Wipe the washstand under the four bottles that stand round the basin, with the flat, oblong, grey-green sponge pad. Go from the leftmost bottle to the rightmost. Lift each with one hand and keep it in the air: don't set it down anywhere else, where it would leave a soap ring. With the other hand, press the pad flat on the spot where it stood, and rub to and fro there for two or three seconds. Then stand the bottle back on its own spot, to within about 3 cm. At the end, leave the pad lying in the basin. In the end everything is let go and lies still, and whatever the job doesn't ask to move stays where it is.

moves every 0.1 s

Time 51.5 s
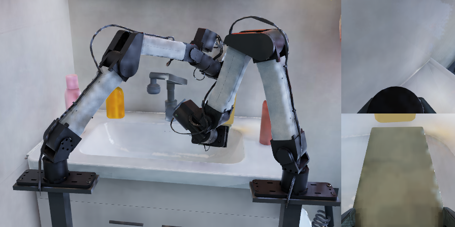C520 R539628538530542586594499467066 L558590585569546555562500422031

R502495500503502500490 L508510503505498494490
R500496500 L505505501503498496490
R500497500 L503505500
R499498500 L502505499
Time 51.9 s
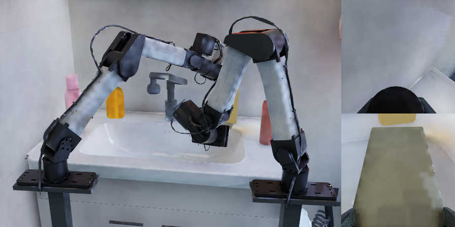C520 R540627538532540586594500466066 L559591586571540557562501422031

L502505499
L501506499
L501505499
L502505498
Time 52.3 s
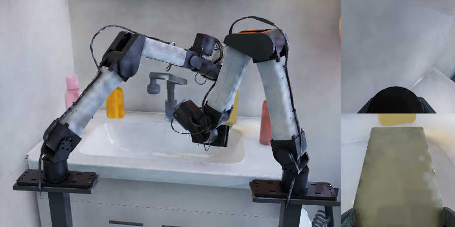C520 R540627538532540586594500466066 L559591587571540558564501423031

L501505498
L501505498
L501505499
L501505499
